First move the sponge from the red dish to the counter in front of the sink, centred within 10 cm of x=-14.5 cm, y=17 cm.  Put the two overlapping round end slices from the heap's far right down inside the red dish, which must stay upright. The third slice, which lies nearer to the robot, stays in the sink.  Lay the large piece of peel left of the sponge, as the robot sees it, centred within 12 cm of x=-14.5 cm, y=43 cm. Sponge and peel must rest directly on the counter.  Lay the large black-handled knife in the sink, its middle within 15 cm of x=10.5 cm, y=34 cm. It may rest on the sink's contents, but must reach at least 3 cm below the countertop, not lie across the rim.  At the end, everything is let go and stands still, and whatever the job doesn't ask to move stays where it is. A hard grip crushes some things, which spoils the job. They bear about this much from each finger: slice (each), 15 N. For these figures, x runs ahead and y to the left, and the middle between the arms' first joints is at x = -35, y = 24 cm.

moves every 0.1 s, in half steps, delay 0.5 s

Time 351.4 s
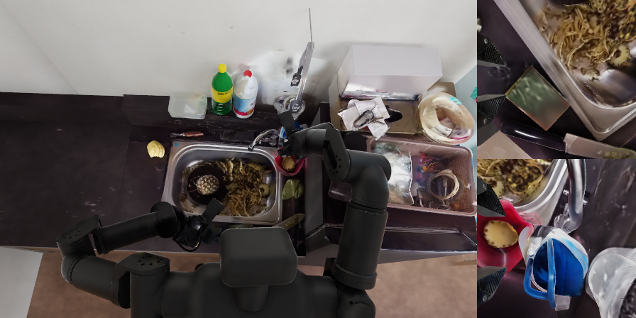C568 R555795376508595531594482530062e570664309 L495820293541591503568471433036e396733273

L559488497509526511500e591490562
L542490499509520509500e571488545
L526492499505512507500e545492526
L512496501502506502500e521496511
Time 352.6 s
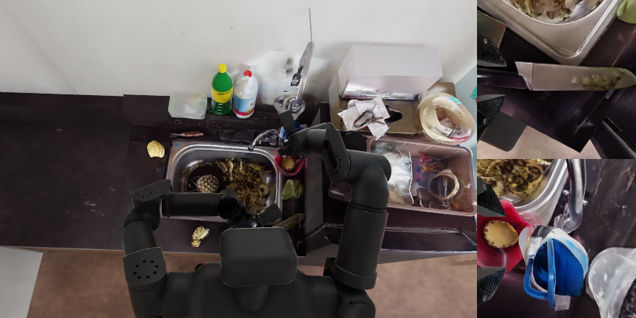C568 R555795376508595531594482530062e570664309 L523819289526596496548483414036e434739299

L511522495508508513500e552502502
L504504499
hold
hold
hold
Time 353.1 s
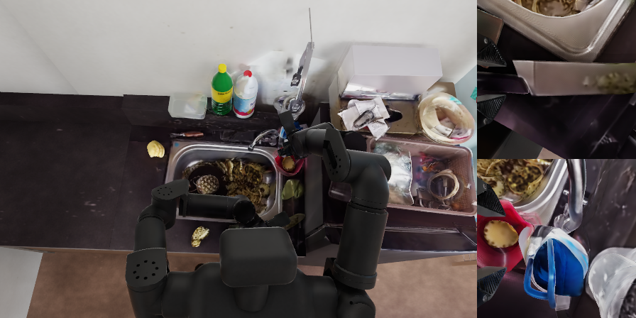C568 R555795376508595531594482530062e570664309 L523830288506600502544499410036e443740301

hold
L500500500500500500474
L500500500500500500474
L500500498500500500482
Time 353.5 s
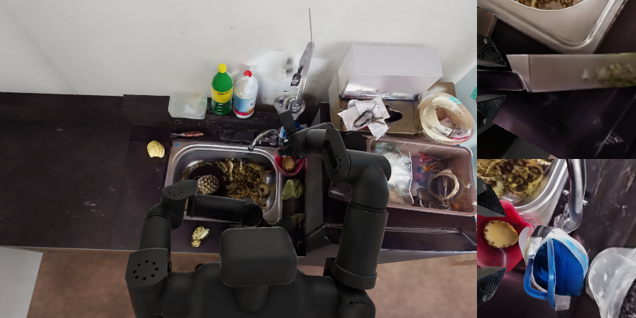C568 R555795376508595531594482530062e570664309 L524830288505600502543500410036e448740301

L500500500500500500487
L500500500500500500487
L500500500498500500487
hold
hold
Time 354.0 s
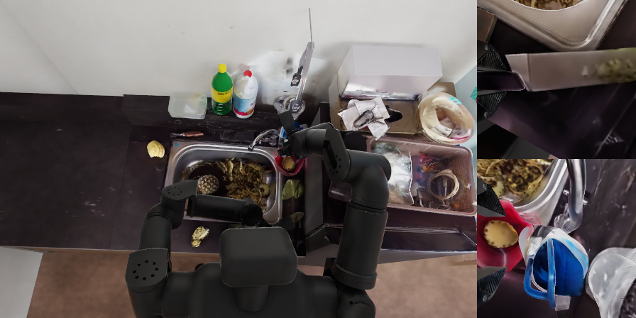C568 R555795376508595531594482530062e570664309 L524830287505600503543500410024e448740301

hold
hold
L500490498498498498490e492496503
L497464496495490491490e468486510
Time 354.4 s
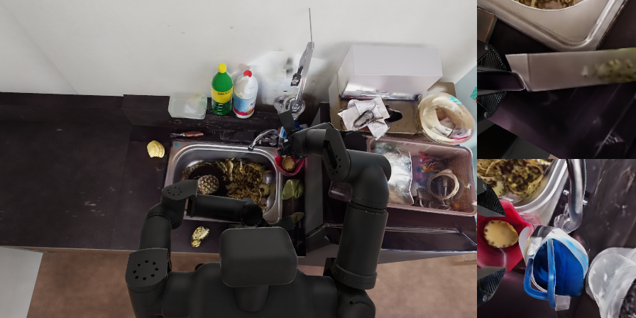C568 R555795376508595531594482530062e570664309 L524830287505600502543500410024e447739301

L491430495494482487490e439470517
L480408496492478485490e421460518
L475400491492478485490e417454516
L471412490493480489490e426458509
L479442493495488493490e451470504
L490476501499494496490e478486501
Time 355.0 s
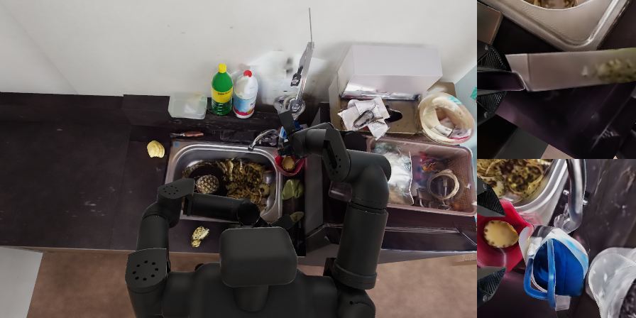C568 R555795376508595531594482530062e570664309 L523821285511599497551492414024e440736303

L500492504
hold
hold
hold
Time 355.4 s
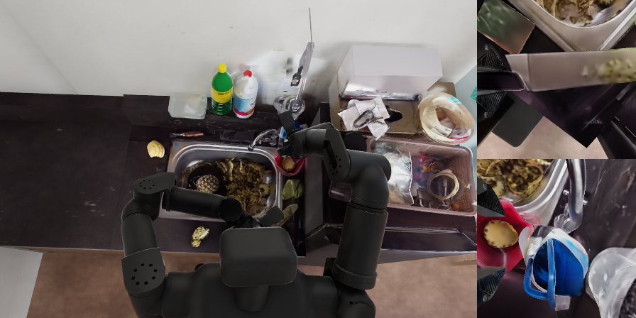C568 R555795376508595531594482530062e570664309 L519807282518598494559484421024e430730305

L502498500e502500502
L507498505500494500490e502500500
L515496512498486500490e504502500
L522496519496480498490e504502500
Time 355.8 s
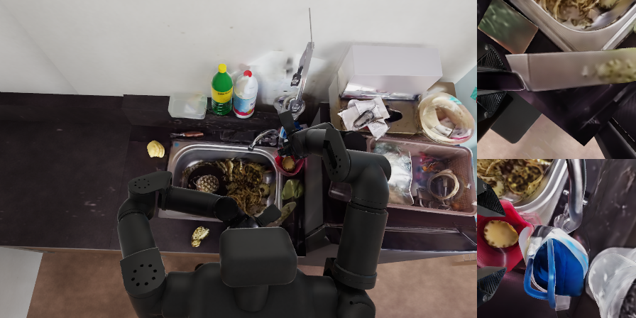C568 R555795376508595531594482530062e570664309 L518806283519598494560483422024e427729305

L529494528497474496490e504504499
L532492534495468495490e504506499
L533492540492462497490e506506499
L534494549492456497490e508506499
L532494554492454497490e508508499
L525494560490450499490e506508497
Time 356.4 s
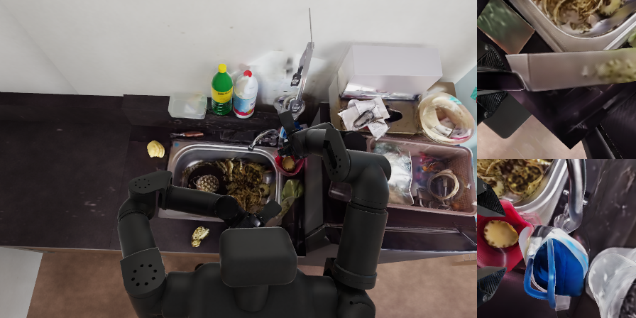C568 R555795376508595531594482530062e570664309 L523804288522597495573480434024e428729305

L520496565490446499490e508508497
L514500568490444501490e508508497
L505502569488442502490e508508497
L498504568486438502490e508508497
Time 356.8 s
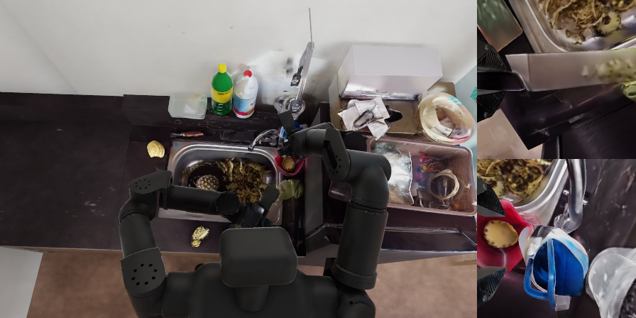C568 R555795376508595531594482530062e570664309 L529803297525597497588476458024e429730305

L486508565486438502490e506508497
L476512562485438504490e507510495
L469514557483438508490e509510495
L464516546481440508490e510510497
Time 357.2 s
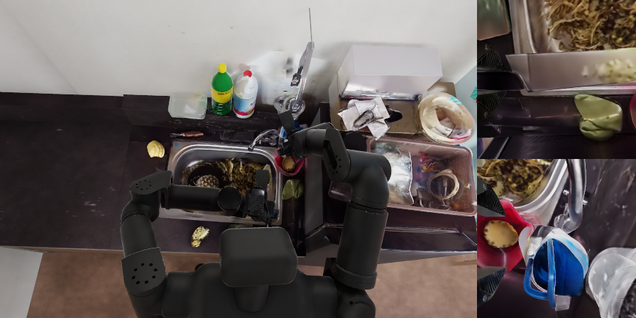C568 R555795376508595531594482530062e570664309 L531803314525597500597475507024e430731304

L459518537483440508490e506508497
L452520530483442510490e506508497
L453520520481444510490e506508497
L452518512481446510490e506508497
